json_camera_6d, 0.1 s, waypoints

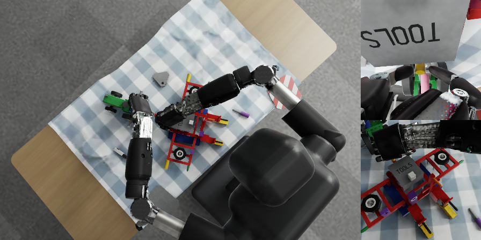R -73 -15 1031, -52 -12 85, -38 92 -10, 22, tips 17 28 144, 0 75 139, -2 40 81, -17 39 79, -33 39 78. L -171 -50 996, -35 -2 94, 32 -94 10, 58, tips 8 10 147, 22 91 138, 14 40 79, 28 40 75, 44 41 72. Camera 1104, 0 -10 -99
{"right": {"position": [-0.073, -0.015, 1.031], "rotation": [0.765, 0.376, 0.523, -0.382, 0.919, -0.103], "gripper": 0.022, "thumb": [0.017, 0.028, 0.144], "index": [0.000, 0.075, 0.139], "middle": [-0.002, 0.040, 0.081], "ring": [-0.017, 0.039, 0.079], "little": [-0.033, 0.039, 0.078]}, "left": {"position": [-0.171, -0.050, 0.996], "rotation": [-0.883, -0.332, -0.333, 0.318, -0.943, 0.095], "gripper": 0.058, "thumb": [0.008, 0.010, 0.147], "index": [0.022, 0.091, 0.138], "middle": [0.014, 0.040, 0.079], "ring": [0.028, 0.040, 0.075], "little": [0.044, 0.041, 0.072]}}

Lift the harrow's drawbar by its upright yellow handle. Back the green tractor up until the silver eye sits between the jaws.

{"right": {"position": [-0.068, -0.016, 1.017], "rotation": [0.765, 0.375, 0.524, -0.381, 0.919, -0.103], "gripper": 0.029, "thumb": [0.017, 0.029, 0.144], "index": [0.000, 0.075, 0.138], "middle": [-0.002, 0.040, 0.081], "ring": [-0.017, 0.039, 0.079], "little": [-0.033, 0.039, 0.078]}, "left": {"position": [-0.171, -0.050, 0.996], "rotation": [-0.883, -0.334, -0.329, 0.320, -0.942, 0.099], "gripper": 0.041, "thumb": [0.008, 0.010, 0.147], "index": [0.022, 0.090, 0.138], "middle": [0.014, 0.040, 0.079], "ring": [0.028, 0.040, 0.075], "little": [0.044, 0.041, 0.072]}}
